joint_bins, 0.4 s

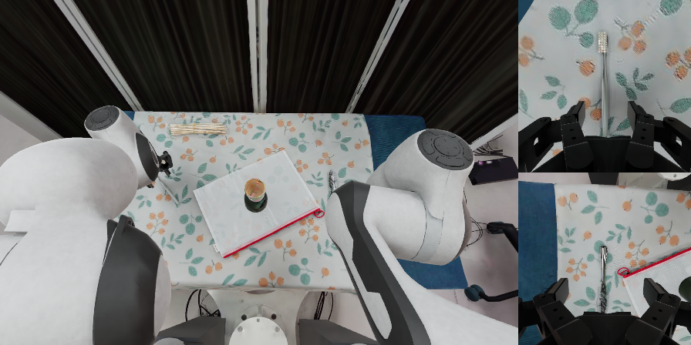R joints -21 -28 27 -157 16 130 123, 367 -222 220, 0 0 -100, -6 100 0, 85. L joints -32 22 39 -134 -27 149 -57, 504 337 77, 1 0 -100, 66 -75 0, 50. Camera 189 10 864, 40 2 -92, 3 -100 -1

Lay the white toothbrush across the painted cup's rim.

128 128 128 128 128 128 128 254 130 129 127 129 126 128 128 150
